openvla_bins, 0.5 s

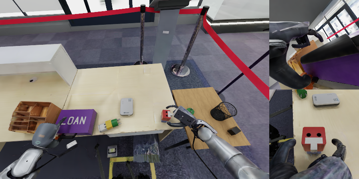R 198 151 580, -75 30 59, 12 -81 57, 80, tips 72 56 132, 65 164 132, 38 110 68, 21 117 74, -1 120 70. L -411 216 562, -17 -4 98, -18 98 1, 104, tips 52 -37 125, 50 -182 136, 17 -116 74, -1 -125 83, -22 -128 77. Camera 638, -3 -58 -82

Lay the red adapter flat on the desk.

127 128 128 128 127 129 170 128 133 129 128 126 128 128 128 128 128 128 128 128 128 128 122 128 129 128 128 128 255 128 128 128 128 128 128 128 128 128 128 128 128 128 128 128
